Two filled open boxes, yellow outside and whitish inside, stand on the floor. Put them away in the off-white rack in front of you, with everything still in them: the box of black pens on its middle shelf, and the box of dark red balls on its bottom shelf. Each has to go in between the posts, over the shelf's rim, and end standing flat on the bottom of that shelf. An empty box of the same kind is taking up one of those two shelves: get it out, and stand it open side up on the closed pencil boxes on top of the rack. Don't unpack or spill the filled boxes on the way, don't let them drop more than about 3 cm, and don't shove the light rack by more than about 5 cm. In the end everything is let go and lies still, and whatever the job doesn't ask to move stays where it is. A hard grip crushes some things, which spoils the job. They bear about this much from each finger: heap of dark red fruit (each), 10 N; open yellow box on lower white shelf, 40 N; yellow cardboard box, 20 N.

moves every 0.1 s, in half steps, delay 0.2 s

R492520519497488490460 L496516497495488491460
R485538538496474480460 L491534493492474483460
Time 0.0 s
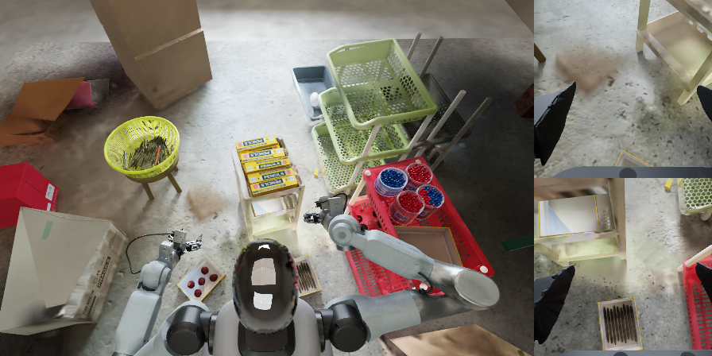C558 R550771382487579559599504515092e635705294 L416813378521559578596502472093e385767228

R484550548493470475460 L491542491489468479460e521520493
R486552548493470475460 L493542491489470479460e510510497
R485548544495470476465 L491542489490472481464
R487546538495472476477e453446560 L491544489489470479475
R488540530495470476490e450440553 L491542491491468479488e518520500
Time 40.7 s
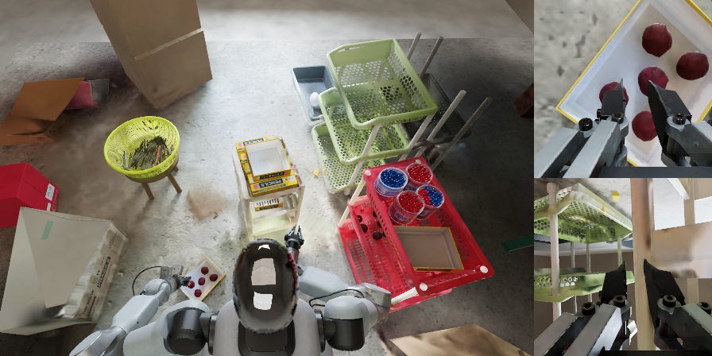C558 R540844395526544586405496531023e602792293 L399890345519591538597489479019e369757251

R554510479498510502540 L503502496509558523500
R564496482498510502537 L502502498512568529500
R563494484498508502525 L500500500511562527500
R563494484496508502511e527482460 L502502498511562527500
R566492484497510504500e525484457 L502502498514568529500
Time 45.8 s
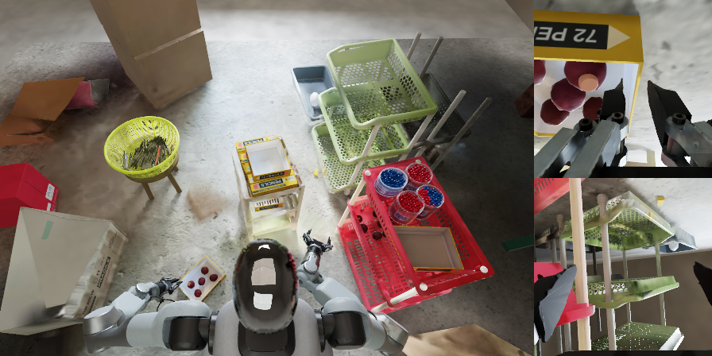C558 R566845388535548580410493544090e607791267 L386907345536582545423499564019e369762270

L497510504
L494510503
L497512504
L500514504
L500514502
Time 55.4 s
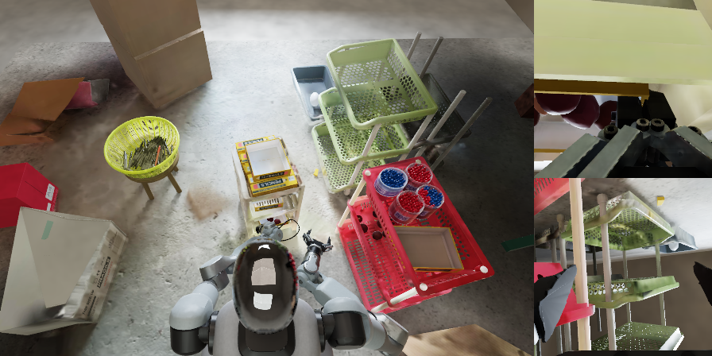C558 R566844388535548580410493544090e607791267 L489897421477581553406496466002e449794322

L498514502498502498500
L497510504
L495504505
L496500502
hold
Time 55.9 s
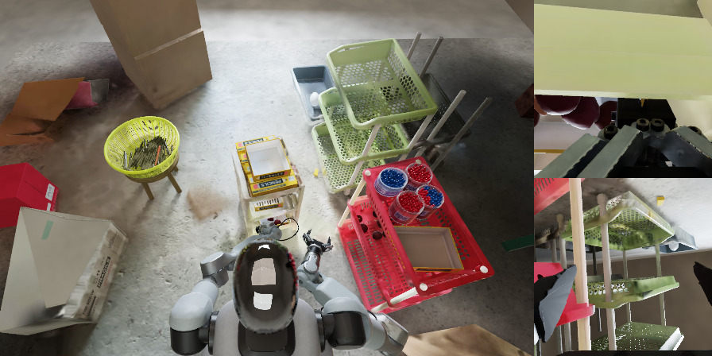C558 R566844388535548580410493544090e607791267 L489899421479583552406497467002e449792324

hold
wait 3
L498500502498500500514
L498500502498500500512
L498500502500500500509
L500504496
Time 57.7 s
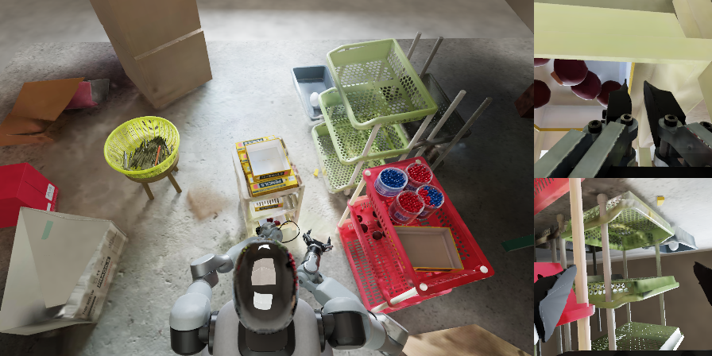C558 R566844388535548580410493544090e607791267 L490886411478583552406496467012e437793321

L541440412503510496540e458502483
L530462448503506496540e473496497
L514484482502504498540
L500496500500500500539
L498500500500500502527
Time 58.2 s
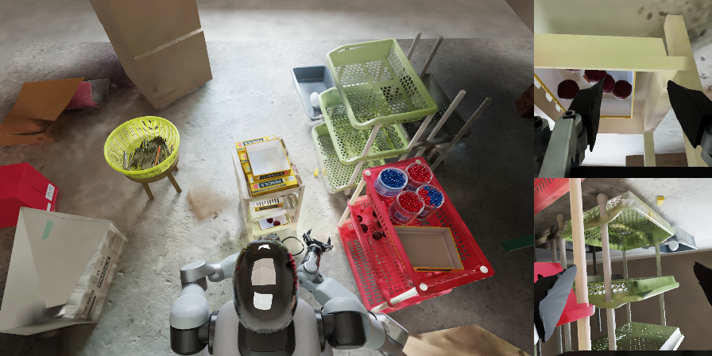C558 R566844388535548580410493544090e607791267 L497875396484582555404500473062e428795317

L500500500500500502513
hold
hold
hold
hold
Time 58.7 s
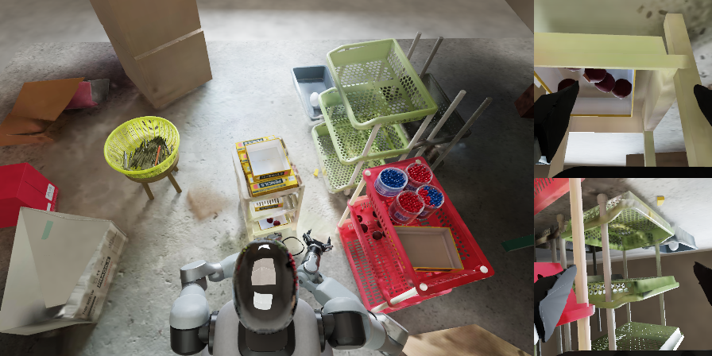C558 R566844388535548580410493544090e607791267 L497875396483582555404499472089e428795317

hold
hold
hold
hold
hold
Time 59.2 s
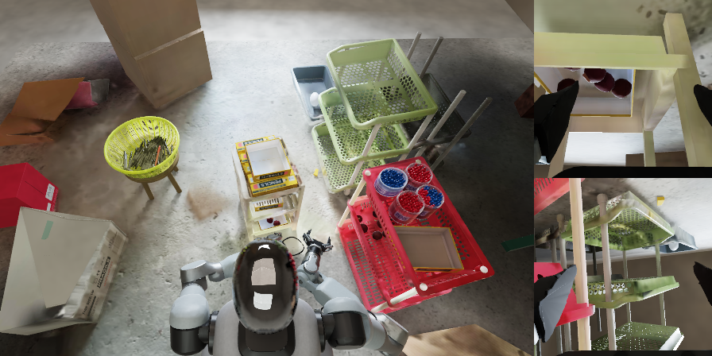C558 R566844388535548580410493544090e607791267 L497875397483581555404499472089e429795317

hold
hold
hold
hold
hold
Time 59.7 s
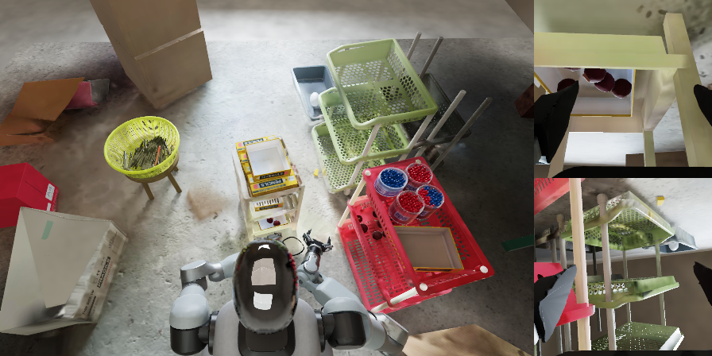C558 R566844388535548580410493544090e607791267 L497875397483581556404499472089e429795317

done
